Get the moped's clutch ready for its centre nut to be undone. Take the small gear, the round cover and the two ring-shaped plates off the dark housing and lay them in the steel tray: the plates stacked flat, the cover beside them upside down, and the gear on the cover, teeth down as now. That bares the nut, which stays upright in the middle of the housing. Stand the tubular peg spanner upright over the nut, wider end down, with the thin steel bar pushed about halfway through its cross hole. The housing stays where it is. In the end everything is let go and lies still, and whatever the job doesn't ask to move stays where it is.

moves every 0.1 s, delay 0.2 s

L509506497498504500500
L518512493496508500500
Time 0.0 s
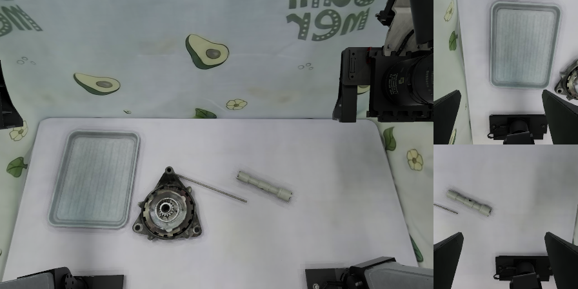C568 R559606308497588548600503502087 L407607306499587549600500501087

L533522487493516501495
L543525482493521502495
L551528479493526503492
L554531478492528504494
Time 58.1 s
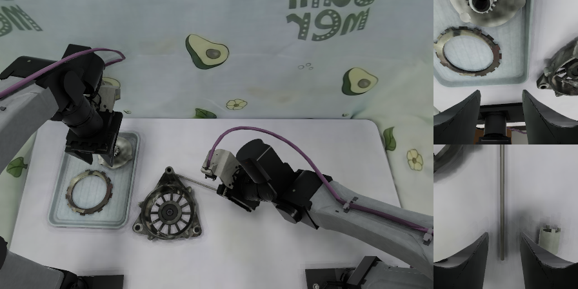C568 R507675290442578523537501593033 L435655304500600498599499488044

hold
R500503500
R500506499
R501507499
R502509498
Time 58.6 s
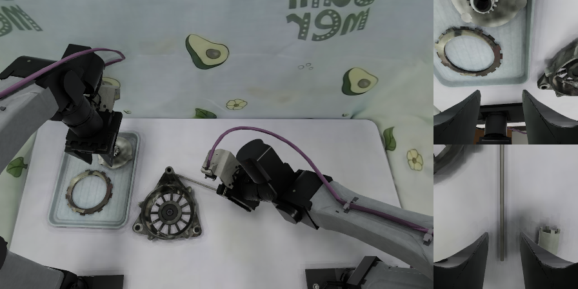C568 R507675291441577523537500593033 L435655304500600498599500488044

R501511498
R502511498
R502513499499501497500
R503515499498501497500
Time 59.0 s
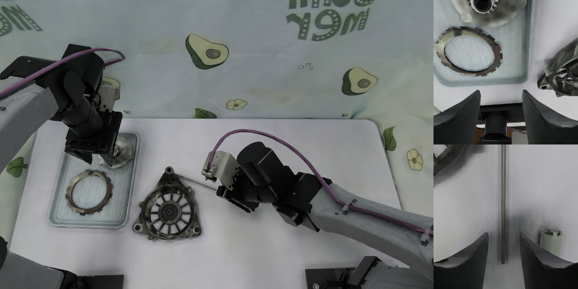C568 R506676290440576524536500593033 L435655304500600498599500488044

R503517499498501497500
R505519499498501496500
R505519499498501496500
R504518499498501496500
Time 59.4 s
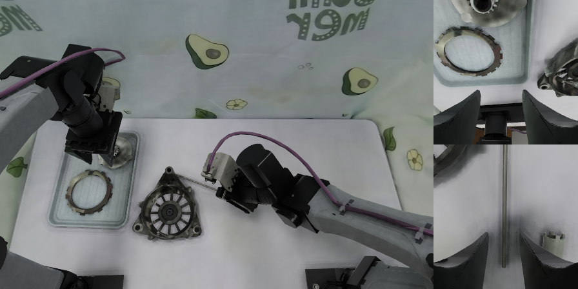C568 R506678290439576524536499593033 L435655304500600498599500488044

R504518499498501497500
R504518499498501497500
R505516499498501496500
R505513499498501496500
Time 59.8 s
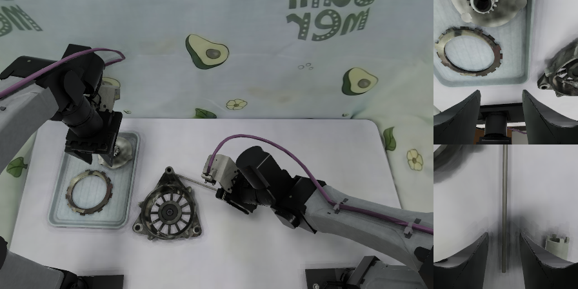C568 R506680290439576524536499593033 L435655304500600498599500488044

R505511500498501497500
R505511499498501497500
R505511499498501496500
R505511499498501496500
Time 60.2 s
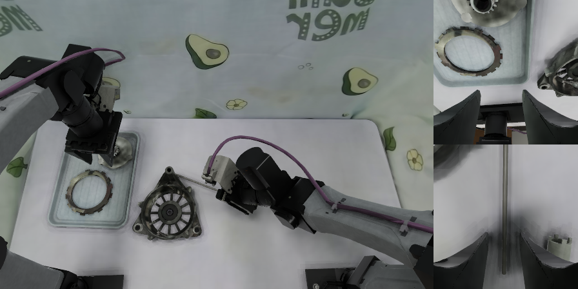C568 R506681290439576524536499593033 L435655304500600498599500488044

R500500500500500500500
hold
R501500500
hold
R501499500500500500468
R501500500500500500468
R501500500500500500487
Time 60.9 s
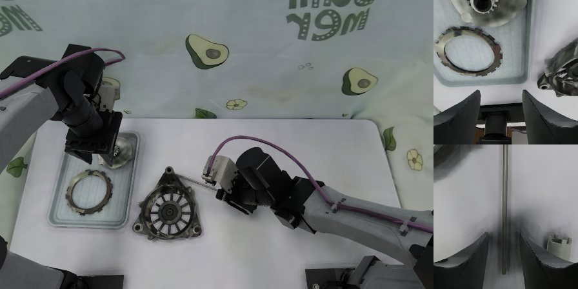C568 R506681290439576524536499593014 L435655304500600498599500488044

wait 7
R506499504
R513498509
R510488510
R504479510502499500497
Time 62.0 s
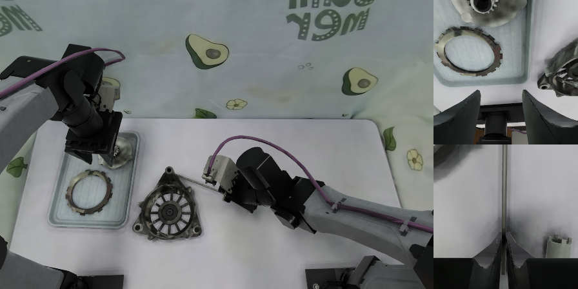C568 R507681290439575524536500593004 L435655304500600498599500488044

R497472507503499501497 L506491499500498499500
R493465510504499503497 L512481498500496499500
R496453512505503504497 L536484498501488496500
R498443513505506504497 L557493497502479494500
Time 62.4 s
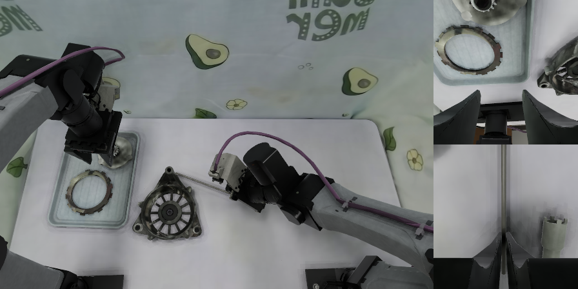C568 R511679289443579520537502593005 L435652304500600497599500489044

R513432512504518503497 L574501492499471492500
R527426511503530501497 L583503490497465490500
R539422510504540501497 L588504492496462489500
R543420512505545501497 L589503491494460489500
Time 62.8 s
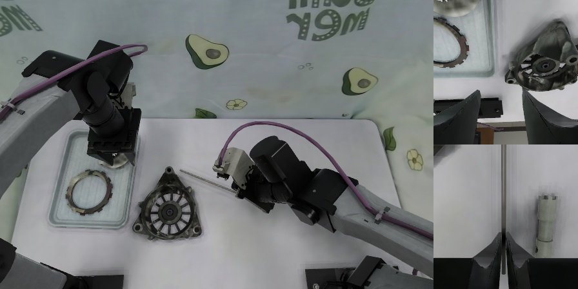C568 R518664286448582524546503589005 L455651302504600499600496505044

R546420512507548502497 L589502491491459489500
R548421511508549503497 L588502491489459490500
R546426510510547504497 L588502491488459490500
R544430510511544505497 L588501491486460491500
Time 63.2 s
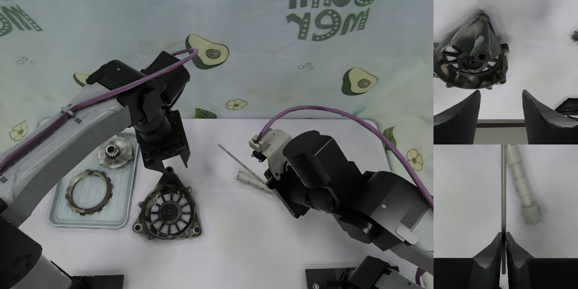C568 R532646283464585539574501567005 L480652300513599498594489533044

R535443511511536505497 L588501490484460493500
R528453511511529504497 L588501491482461494500
R518468510509520503497 L584509490480462495500
R511478509507513503497 L580516489479464497500
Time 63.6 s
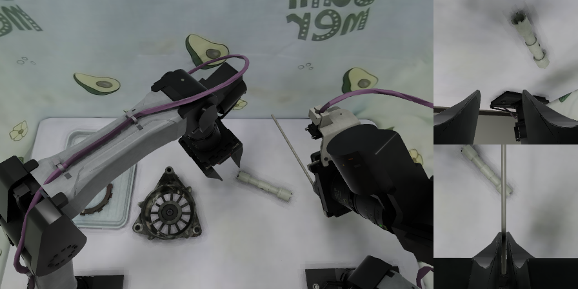C568 R545627283483582555595498532005 L513653297523597494573487567044

R506483508506508502497 L557535490482471499500
R505484507505506502497 L537549492486478500500
R504484506505505502497 L515547495490486501500
R504484506505504502497 L500546493491491503500
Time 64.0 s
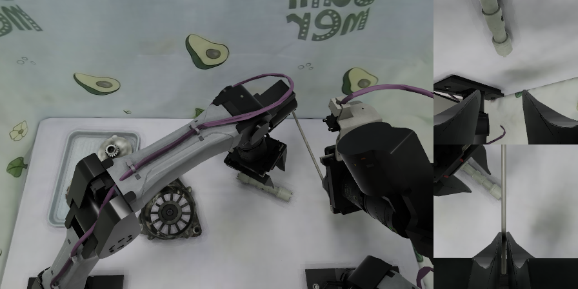C568 R547626284487581558597498525005 L535661296531594488553493585044

R503488505504504501497 L495533492492495503500
R503493503503502500497 L494521491493496503500
R502497501 L495513492495497503500
L496511493495498502500
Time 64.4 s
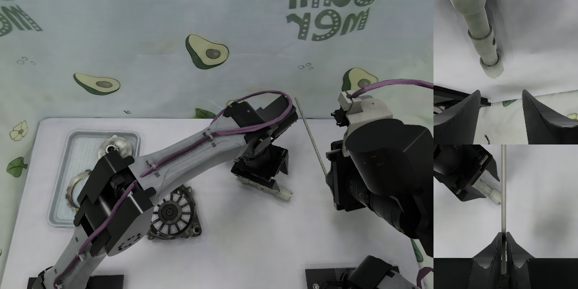C568 R548622285488578561598499521005 L536670296531594487547497588044

L496510493495498502500
L496510493496498502500
L496509494496498502500
L498506496
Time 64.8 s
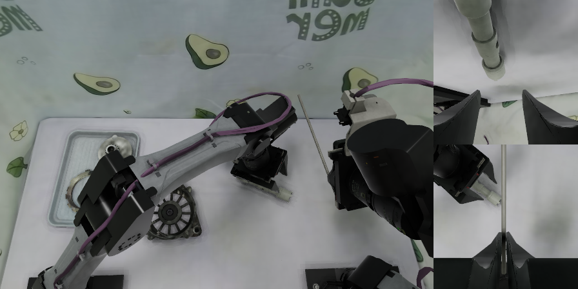C568 R548622285488578562598498520005 L535672295530594485546499589044

L500502498
L500502499
L499502499
L499502499
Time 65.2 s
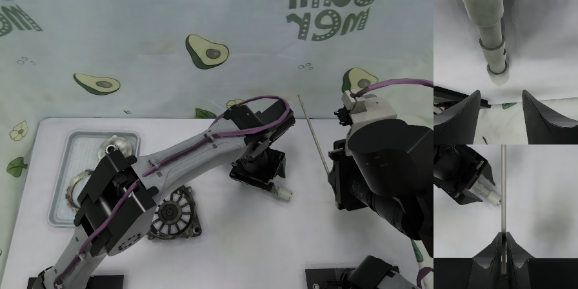C568 R548622285488578562598498520005 L535672294530594484545501589044

hold
hold
hold
L499507499
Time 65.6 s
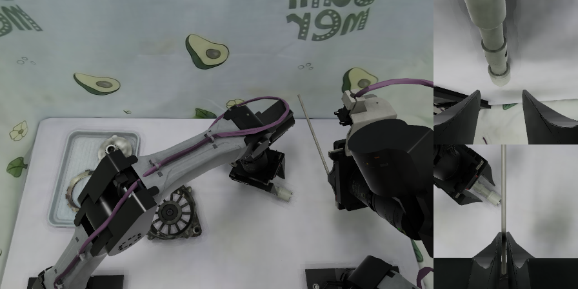C568 R548622285488578562598498520005 L535673294529594483545502589044

L498513498
L497513498500499500500
L498511498
L499508499
L500505500
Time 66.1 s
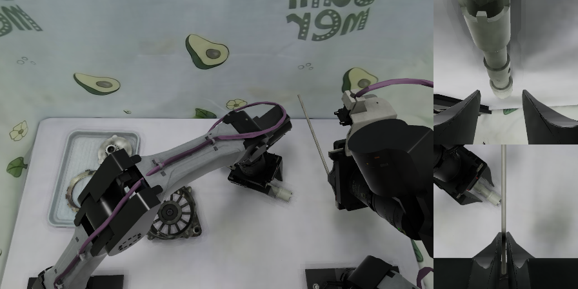C568 R548622285488578562598498520005 L534678293529594483545503589044

L501504500
L501504500
L501506500
L500507500
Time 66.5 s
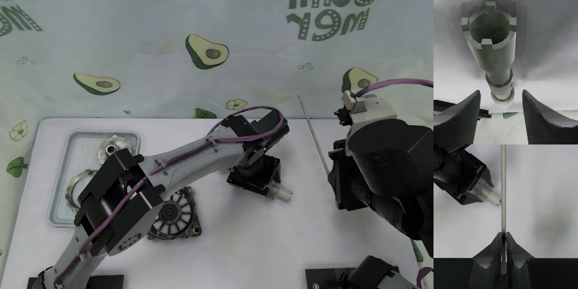C568 R548622285488578562598498520005 L534680293529594483544502590044

L500506500
L500503500
hold
hold
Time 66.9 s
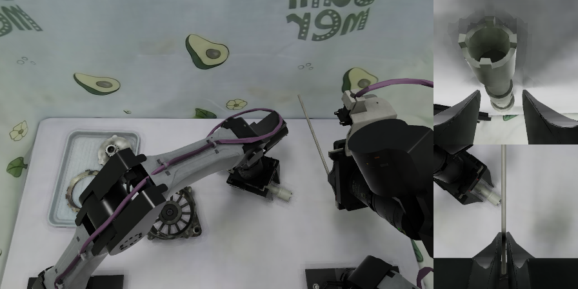C568 R548622285488578562598498520005 L534682293529594483544502590044

hold
L501499500500500500490
L500498500500500500490
L500498500500500500468
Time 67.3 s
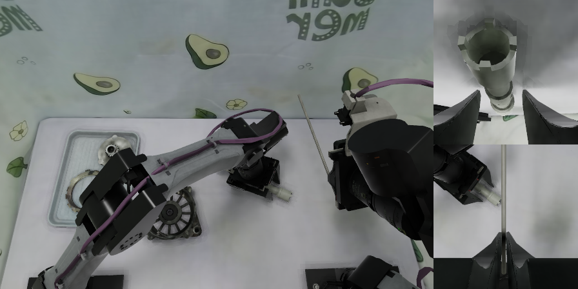C568 R548622285488578562598498520005 L534682293529594483544502590043

L500498500500500500473
L500498500500500500486
L500498500500500500487
L500498500500500500487
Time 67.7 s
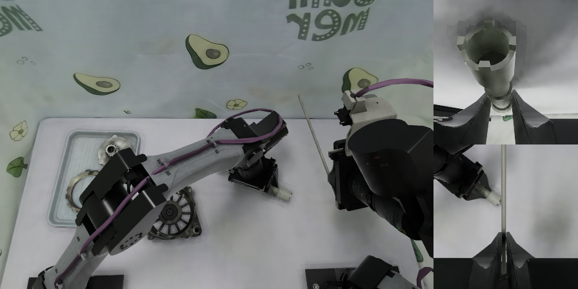C568 R548622285488578562598498520005 L534682293529594483544502590022

L500498500500500500487
hold
L501498500
L501498501
L501498501
L501498501
L501498501
L501498501
L501498501
L501498501
L501498501
L501498501
L501499501
L501498501
L501499501
L501499501
L501499501
L501498501
hold
L501499501
L502499501
L502499501
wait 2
L502490501501500499490
L504481502501500498490
L504474503
